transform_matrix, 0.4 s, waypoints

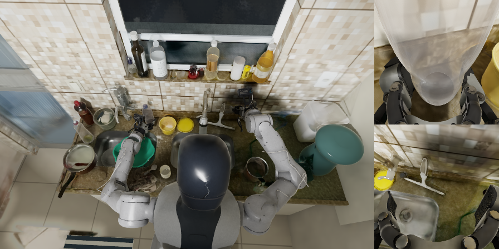R 557 -235 335, 81 13 -57, 16 -99 1, 121. L 631 312 61, 93 -34 -12, -34 -94 3, 65. Camera -142 26 1286, 51 3 -86, 4 -100 0
right matrix: 0.563 0.163 0.810 0.557 0.100 -0.987 0.129 -0.235 0.820 0.009 -0.572 0.335; gripper: 0.121
left matrix: 0.126 -0.341 0.932 0.631 -0.013 -0.940 -0.342 0.312 0.992 0.032 -0.123 0.061; gripper: 0.065

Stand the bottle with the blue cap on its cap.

left matrix: 0.122 -0.340 0.932 0.631 -0.013 -0.940 -0.341 0.312 0.992 0.029 -0.119 0.098; gripper: 0.057
